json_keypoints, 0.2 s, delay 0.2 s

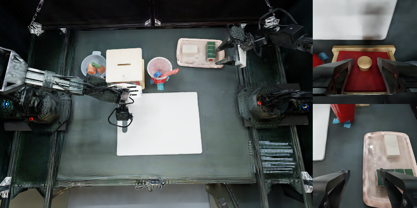R 197 -275 103, 5 71 -70, 100 -8 -1, 50. L 84 118 54, 41 2 -91, -3 100 1, 46. Camera -185 -16 793, 25 1 -97, -2 -100 -1
{"right": {"points": [190.5, -360.4, 187.2, 161.7, -272.6, 103.1, 231.4, -278.3, 102.2]}, "left": {"points": [34.5, 114.8, 163.2, 82.9, 150.5, 54.3, 85.0, 84.8, 53.5]}}

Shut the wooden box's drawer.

{"right": {"points": [190.5, -360.4, 187.5, 161.6, -272.5, 103.3, 231.6, -278.3, 102.5]}, "left": {"points": [4.2, 116.3, 178.7, 53.1, 151.8, 69.9, 55.3, 85.8, 69.4]}}
